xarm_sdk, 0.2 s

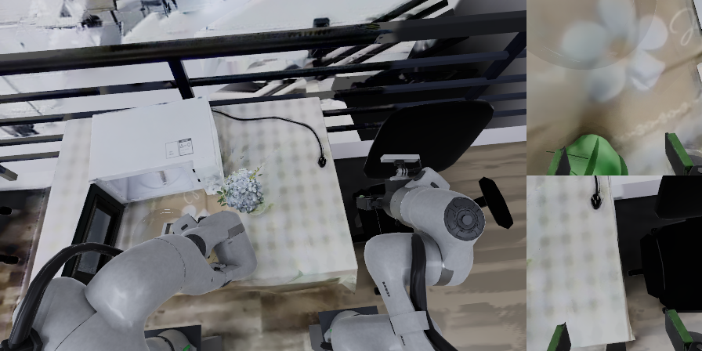R 343 -367 390, 46 1 -89, 1 -100 0, 87. L 344 168 143, 32 11 -94, 94 -19 29, 87. Camera 68 -40 1167, 44 -2 -90, -9 -100 -2
right.set_servo_cartesian([343.1, -366.6, 389.5, -179.8, -27.5, 0.5])
right.set_gripper_position(846)
left.set_servo_cartesian([344.3, 168.3, 142.9, 162.6, -9.6, 81.4])
left.set_gripper_position(846)

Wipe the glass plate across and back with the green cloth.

finish()
